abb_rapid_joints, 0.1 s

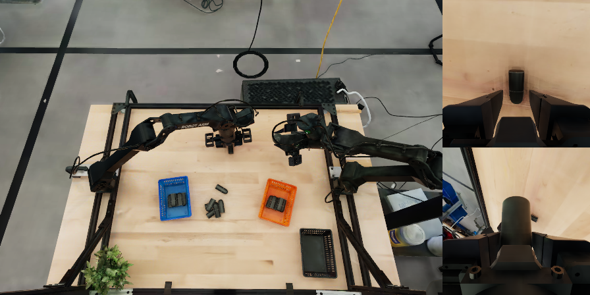R joints -26 56 32 -17 1 -44, 141 -195 151, 36 66 -67, -84 -8 -53, 38. L joints 22 144 123 -62 1 -73, 169 -25 25, 1 -13 -99, -6 99 -13, 32. Camera -292 8 1031, 41 0 -91, 0 -100 0
T_ROB_R: MoveAbsJ [-26.5,56.0,32.2,-17.2,1.2,-43.9], vmax, fine, tool0;
T_ROB_R: g_MoveTo 38.0;
T_ROB_L: MoveAbsJ [22.5,143.8,122.8,-61.8,1.2,-73.1], vmax, fine, tool0;
T_ROB_L: g_MoveTo 32.3;

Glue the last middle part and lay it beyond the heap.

T_ROB_R: g_MoveTo 0.0;
T_ROB_L: MoveAbsJ [22.5,144.0,122.0,-60.8,1.1,-73.0], vmax, fine, tool0;
T_ROB_L: g_MoveTo 34.0;
